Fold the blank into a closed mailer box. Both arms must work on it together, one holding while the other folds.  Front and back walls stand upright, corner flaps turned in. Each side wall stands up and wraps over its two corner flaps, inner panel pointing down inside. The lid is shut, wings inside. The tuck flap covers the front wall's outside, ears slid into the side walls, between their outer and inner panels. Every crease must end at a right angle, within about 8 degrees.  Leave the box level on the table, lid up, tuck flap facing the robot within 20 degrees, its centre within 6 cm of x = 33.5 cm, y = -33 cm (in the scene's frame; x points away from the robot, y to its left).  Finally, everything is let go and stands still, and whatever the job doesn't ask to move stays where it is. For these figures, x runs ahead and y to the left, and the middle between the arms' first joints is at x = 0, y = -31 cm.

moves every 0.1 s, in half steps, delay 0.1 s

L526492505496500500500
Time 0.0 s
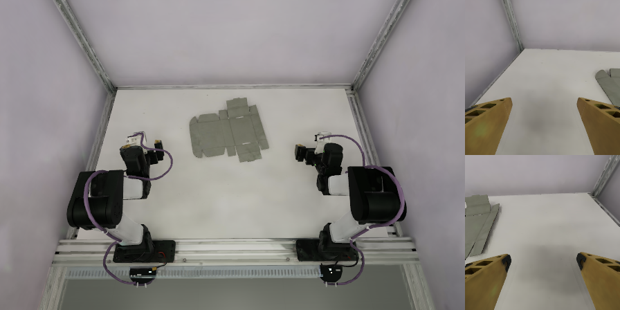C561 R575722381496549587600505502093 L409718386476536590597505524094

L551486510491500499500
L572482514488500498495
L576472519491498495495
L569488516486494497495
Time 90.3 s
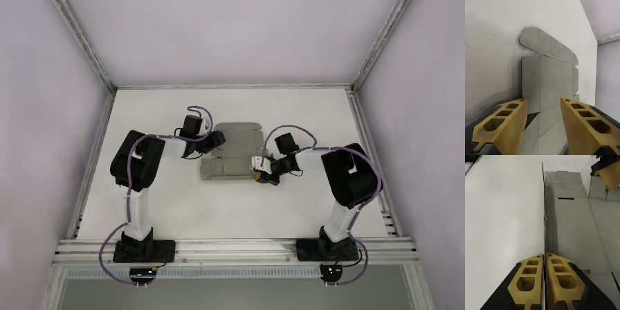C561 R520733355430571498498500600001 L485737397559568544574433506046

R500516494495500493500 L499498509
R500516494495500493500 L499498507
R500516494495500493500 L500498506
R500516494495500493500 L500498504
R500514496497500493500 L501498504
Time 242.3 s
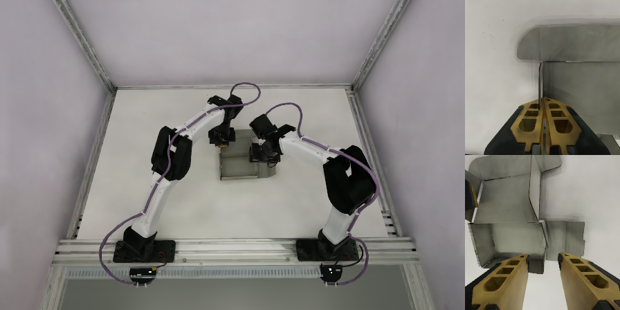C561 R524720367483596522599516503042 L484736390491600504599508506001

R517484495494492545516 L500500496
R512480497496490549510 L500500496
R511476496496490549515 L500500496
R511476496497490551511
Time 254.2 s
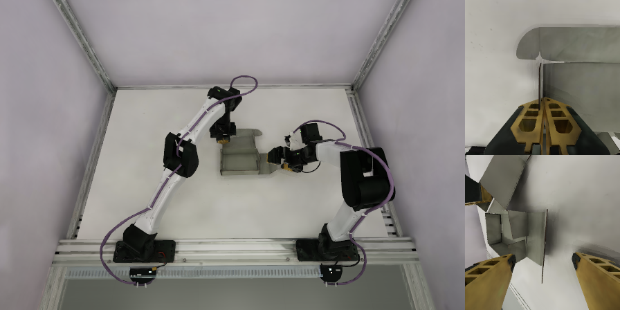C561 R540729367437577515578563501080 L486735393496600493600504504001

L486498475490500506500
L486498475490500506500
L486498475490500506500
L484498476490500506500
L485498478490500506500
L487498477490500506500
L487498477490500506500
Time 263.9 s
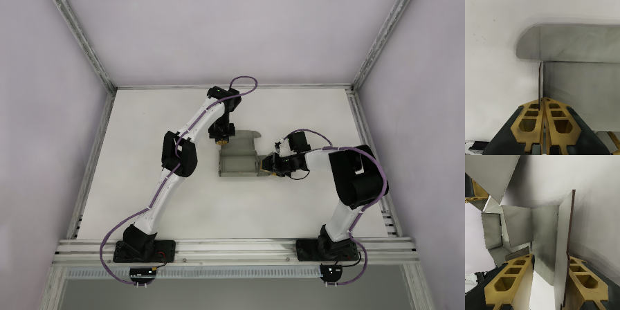C561 R529734363433573514573568497027 L484734391495599491600505504001

R494500502506500504500 L485498474488498507500
R494500502506500504500 L484500472488500507500
R494500500506498504500 L484500472488500507500
R496500500506498504500 L485500474488498507500
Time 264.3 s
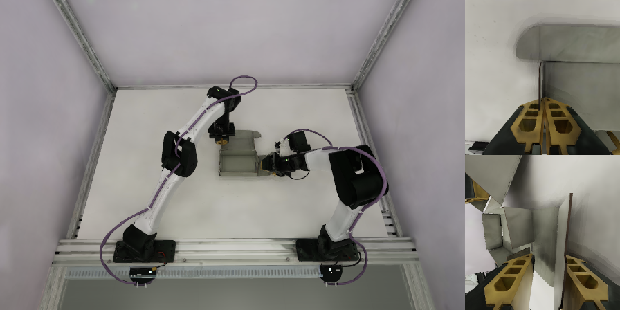C561 R529734363433572515573568497027 L485734391495599491600505504001

R496500500506498504500 L483500474488498507500
R496502500505498502500 L483500474488498507500
R496502500 L485500474488500507500
R496502500 L485500474488500507500
R496502500 L485500474488500507500
R496502500 L485498474488500507500
R496502500 L485500474488500507500
R496500500 L485498474488500507500
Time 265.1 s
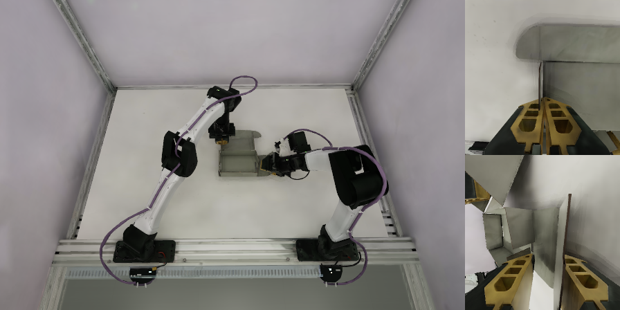C561 R529734363432572515572569497027 L485734391495599491600505504001

L485500474488500507500
L484500472488498507500
R497500497 L484500472488498507500
L483500474488498507500
L485500474488498507500
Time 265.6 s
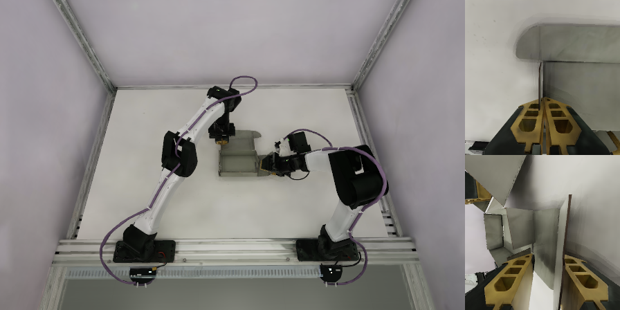C561 R529734364432571516572569498027 L484734391495599491600505504001

L485498474488500507500
R497502497500500500492 L485498474488500507500
R497504499500500500492 L485498474488498507500
R498504501500500500486 L486488486499498509500
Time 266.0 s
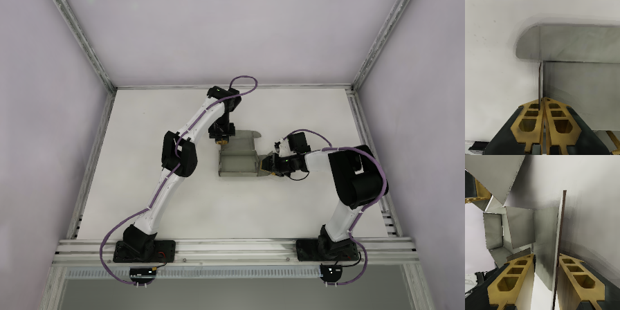C561 R529734363432571516572569498022 L485734391495599491600505504001

R499502503500502500490 L488478498510498509500
R499502503500502500495 L489478500512498508500
R500502500 L499472503515500505500
R503504501 L510476509520500501500
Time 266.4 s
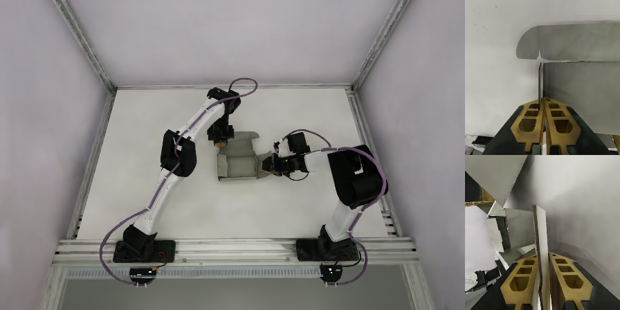C561 R528734363431570515571570500010 L482735388491599487599509505001

R506504504 L515476511521502498500
R509504507 L517478517525502497500
R511504511500506496500 L523480525527504493500
R511504511500506496500 L526484533530504490500
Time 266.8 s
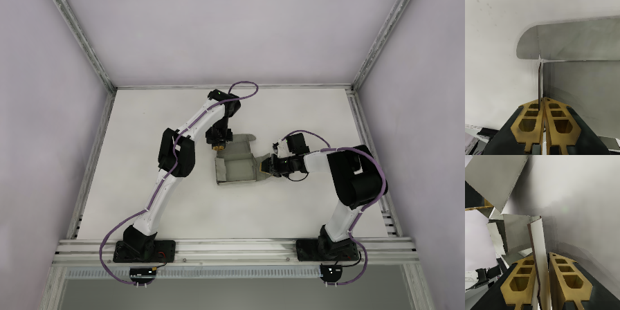C561 R527734362430570514570571500010 L480735384486598484599515505001

R511504511502506495500 L529484540534504489500
R511504511502506495500 L531486539534504489500
R513504510502506495500 L531486539532504489500
R513504512502506495500 L531486539532504489500
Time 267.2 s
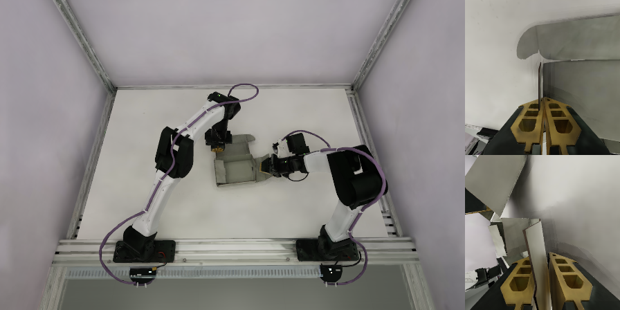C561 R527734362429570514570571500010 L479735382486598486599515505001

R511504513502506495500 L530486538532504489500
R511504513502506495500 L529488536532502489500
R511504513502506495500 L529488536532504489500
R511504513502506495500 L529488536532504489500
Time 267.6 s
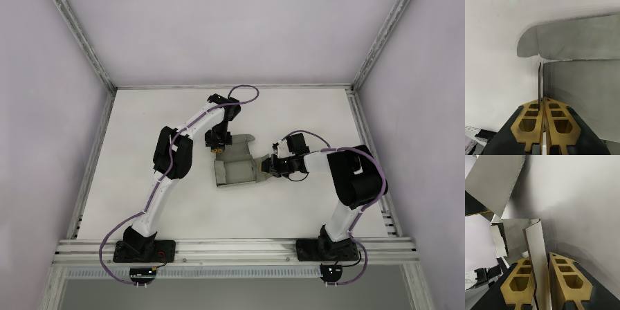C561 R527734362429570514570571500010 L479735382485598488599516506001

R511504513502506495500 L529492534526504490500
R511504511502504495500 L525496531522504491500
R508504510502504495500 L525496531520504490500
R508502510 L525496531520504490500
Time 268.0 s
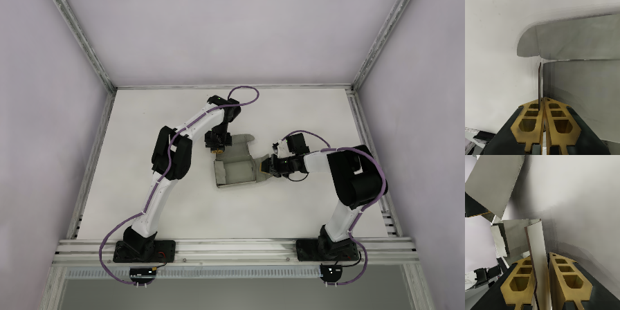C561 R527734362430570514570571500010 L479736381485598490599516506001

R508502510 L525496531520504490500
R508502510 L525496531520504490500
R507502508 L525496531520504490500
R507502508 L525496531520504490500
R507502508 L525496531518504491500
R507502508 L525496531518504491500
R506502509 L524494529518504491500
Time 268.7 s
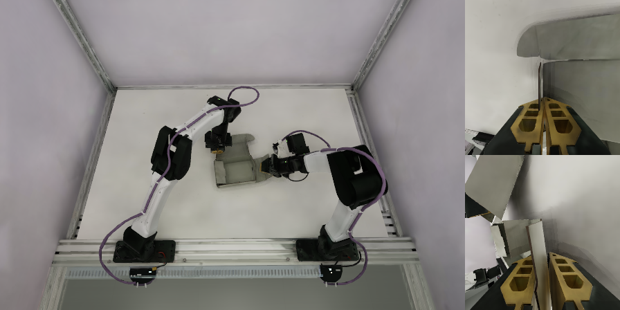C561 R527734362430570514571571500010 L479736382485598491599515506001

R505502507 L522494528516504491500
R505500507 L522494528516504491500
R505500507 L522494528516504491500
R504500505 L522494528514504492500
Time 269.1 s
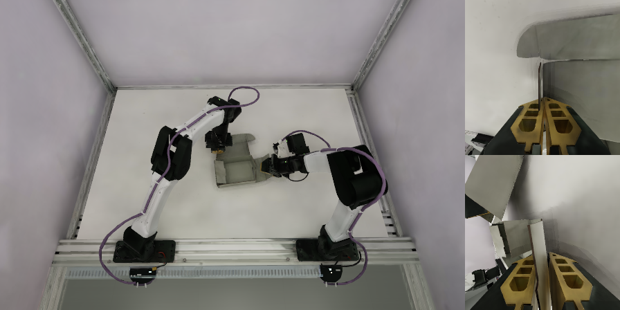C561 R527734362430570514571570500010 L479736382485599492599515506001

R504500505 L522494528514504492500
R504500505 L521494526513502490500
R502500506 L521494526513502490500
R504500505 L522494528514502492500
R502500506 L521494526514504492500
R502500506 L521494526514502492500
R502500506 L521494526513502490500
R502500506 L521494526514502492500
R502498506 L521494526514504492500
R502498506 L521494526514502492500
R502498506 L519494527514502492500
R501498504 L519494527514504492500
R501498504 L519494527514504492500
R501498504 L519494525514502492500
R501498504 L519494525514502492500
R501498504 L519494525514504492500
R501498504 L519494525514504492500
R501498504 L519494525514502492500
R501498504 L519494525512502493500
R501498504 L519494525514502492500
R501498504 L519494525514502492500
R501498504 L519494525514504492500
L519494525512504493500
L519494525512504493500
L519494525512504493500
L519494525512504493500
L519494525512504493500
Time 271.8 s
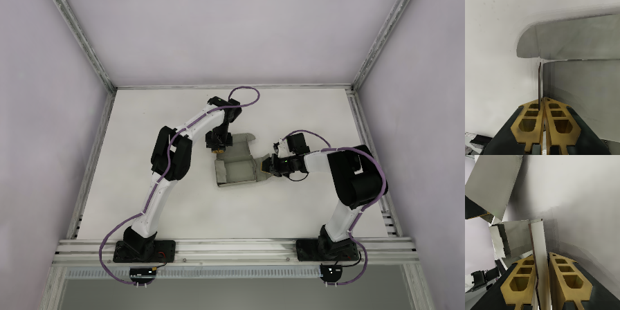C561 R528734363431571515572570499010 L480736382486599493599515506001

L518494523512504493500
L516492519510504494500
R496500495 L513492516509502494500
R494498496 L510492515507502495500
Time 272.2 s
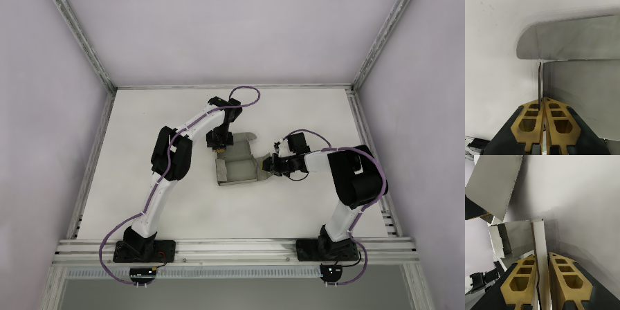C561 R528734363432571516572569499010 L480736383486599495599514506001

R494498496 L510492515507502495500
R494498496 L510492515507502495500
R493500494 L510492513507502495500
R493500494 L510492513507502495500
R496500495 L510492513507502495500
R496500495 L510492513507502495500
R496500495 L510492513507502495500
R495500493 L510492513507500495500
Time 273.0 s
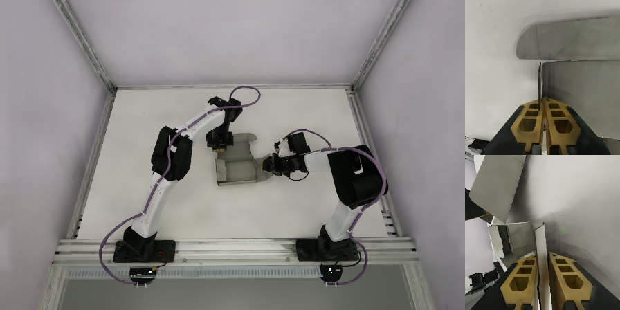C561 R529734364432572517573569499009 L481736384487599496599514504001

R494500490 L506492515507498495500
R494500490 L504492516507496495500
R494500490 L504492516507494495500
R494500490 L504492516507494495500
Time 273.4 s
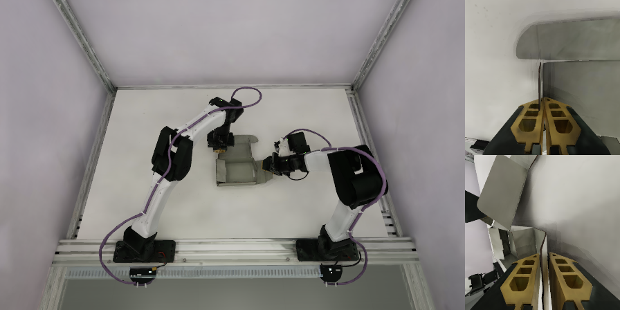C561 R529734364433572517573569499009 L481736383487599496599514502001

R494500490 L504492516507494495500
R494502490 L504492516507494495500
R494502490 L504492516507494495500
R494500490 L504492516507494495500
R494500490 L504492516507494495500
R494500490 L504494516507494495500
R494502490 L504494516507494495500
R494500490 L503494514505496496500
R494500491 L503494512505496496500
R496502491 L502494510505496496500
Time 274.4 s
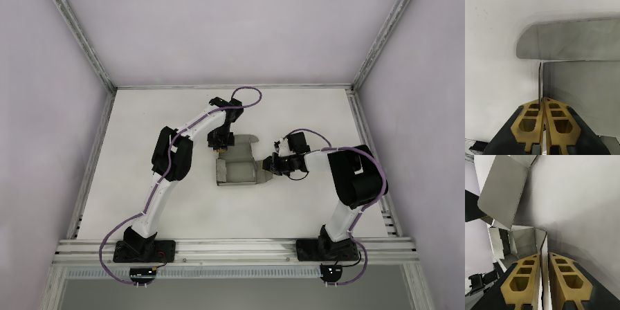C561 R529734364433572517573569499009 L482736384487599497599513502001

R494502491 L503494507503496497500
R494500490 L501494508503496497500
R494500490 L501496508503496497500
R494502491 L501496508503496497500
R496502491 L503496507503496497500
R496500491 L503496507503496497500
R494502490 L501496508503496497500
R494502490 L501496508503496497500
R494500490 L501496508503496497500
R496500491 L503496507
R496502491 L503496507
R494502491 L502496506
R494500490 L502496506
R494500490 L502496506
R494502490 L502496506
R496502491 L502496506
R496502491 L501496504
R494502490 L501498504
R494500490 L501496504502496499536
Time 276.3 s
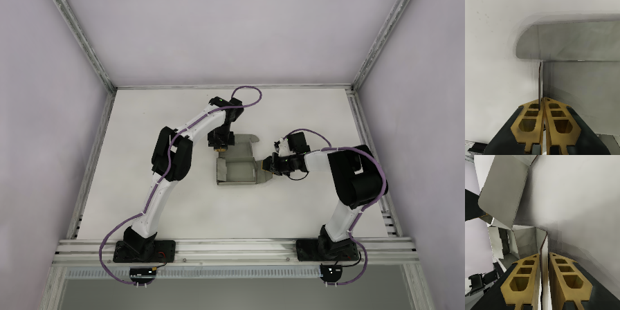C561 R529734364433572517573569499009 L482736384488599498599512503001

R494500490 L501498504502496499536
R496502491 L501498504502496499523
R496502491 L501498504
R494500491 L501498504
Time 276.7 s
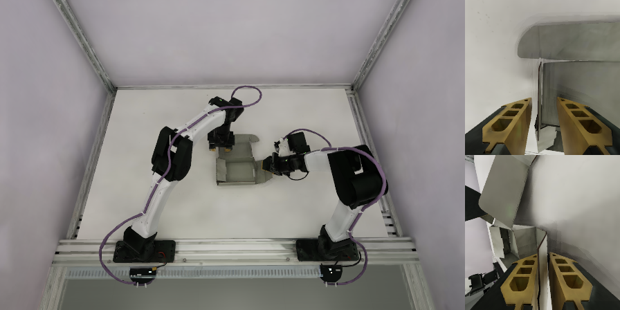C561 R529734364433572517573569499009 L482736385488599498599512503035

R494500490 L500498504
R494500490 L500498504
R494502490
R496502491 L497468493498498501500
R496500491 L493438483496498501500
R494500491 L502444482502498495500
R494502490 L506464478506498489500
R494500490 L505482470507500486500
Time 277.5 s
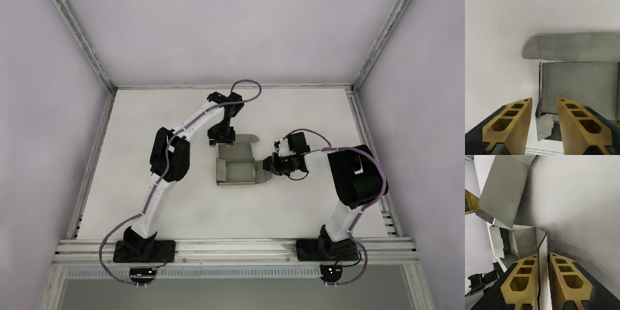C561 R529734364433572517573569499009 L483728385491600502599509504035

R494500491 L512496470507500484500
R496500491 L514498475509500484500
R494500491 L517494478511500485500
R494502490 L513490480512502487500
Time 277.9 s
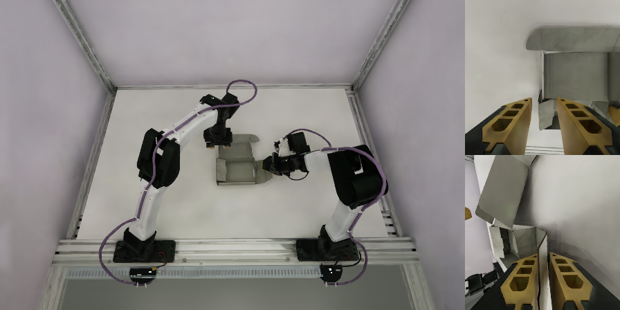C561 R529734364433572517573569499009 L482724381497600506600503505035

R494502490 L514488481514502486500
R494500491 L510500472512500487505
R496500491 L509514464510500487505
R496502491 L511522457507500486505
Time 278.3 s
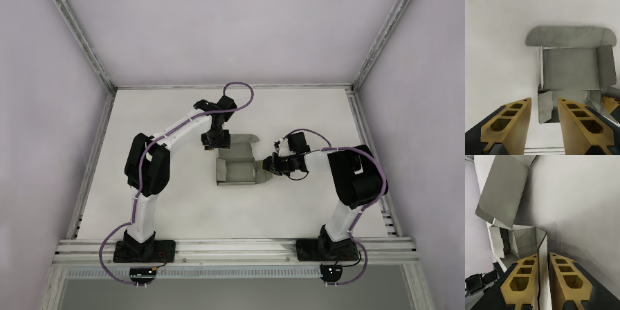C561 R529734364433572517573569499009 L482720377502599513600497505038

R494502490 L513524458509500486500
R494500490 L514522460510500483500
R494500490 L515520462510498483500
R494500491 L515516479507498486500
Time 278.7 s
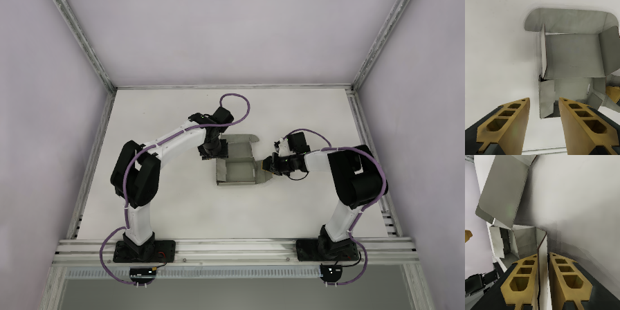C561 R529734364433572517573569499009 L481722369507598517600492504041

R496502491 L516522485506498489500
R496502491 L515528488503500490500
R494502490 L509536479500500494500
R494500490 L509532479500502494500
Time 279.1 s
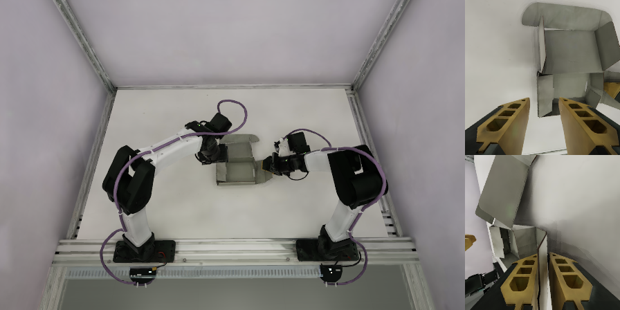C561 R529734364433572517573569499009 L482723366511597521599488505041

R494500490 L510528483500502494500
R496500491 L510524483500500494500
R496502491 L511524485500500494500
R494502491 L506522489
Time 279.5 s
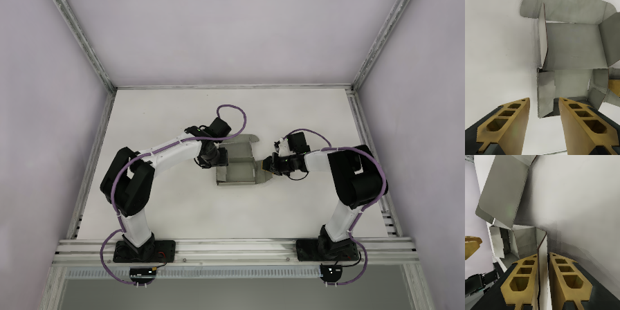C561 R529734364433572517573569499009 L482726364513597521599486505041

R494500490 L501518493500500500500
R494500490 L502516495
R494502490 L502516495
R496502491 L502516495
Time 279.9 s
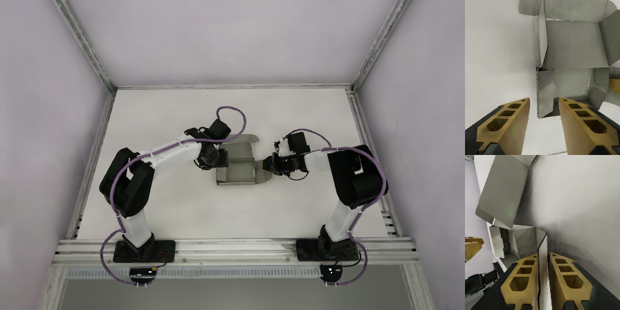C561 R529734364433572517573569499009 L482726364513597521599485505041

R496500491 L502516495
R494500491 L502516495
R494502490 L502516495
R494502490 L502514495
R494500491 L500512496
R496502491 L499508498
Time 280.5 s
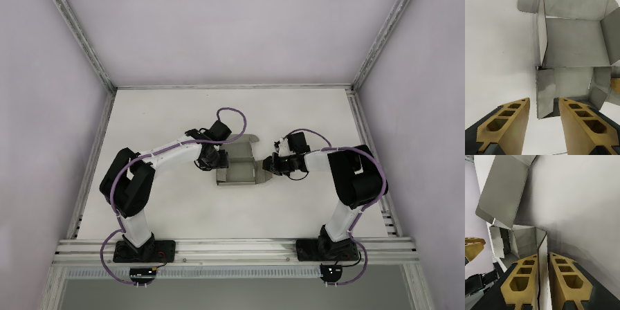C561 R529734364433572517573569499009 L483727363514597521599485505041

R496500491 L499508498
R494500490 L499508498
R494500490 L499508498
R494500490 L499508498
R494500491 L499508498
R496500491 L499508498
R496500491 L499508496
R496502491 L499508496
R494500491 L499506496
